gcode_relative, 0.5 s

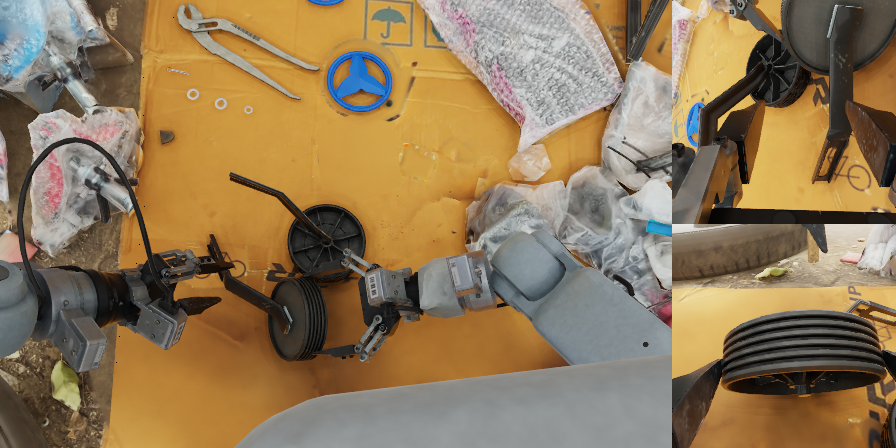R 267 57 75, -3 95 -31, 100 2 -2, 100. L 312 159 131, 15 -72 -68, -66 44 -61, 51. Camera 98 38 1170, 25 -3 -97, -12 -99 0

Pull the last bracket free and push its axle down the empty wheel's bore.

T1 G91 G1 X0.0 Y0.0 Z0.0 A0.0 B0.0 C0.0 S87.0
T2 G91 G1 X-18.4 Y1.5 Z-25.3 A-3.7 B-5.3 C0.7 S51.0
